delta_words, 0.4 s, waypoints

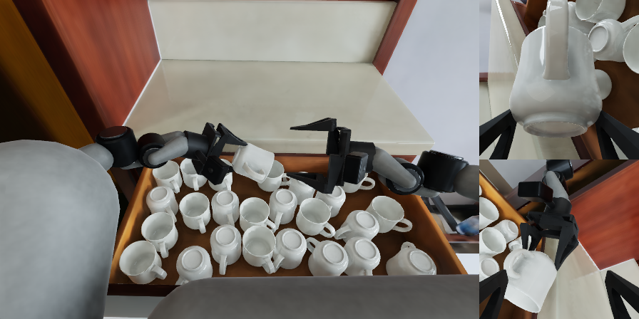R 108 318 329, -97 10 20, 3 -84 54, 88. L -3 398 396, 83 51 24, -41 84 -36, 67. Base. Camera 624, 1 72 70, 100 -1 0

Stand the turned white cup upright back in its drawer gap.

R left 6 up 4 near 1 tipaway 2 tipright 2 L right 1 up 21 near 4 tipnear 4 ccw 6 tipright 9 close 40 B500500500
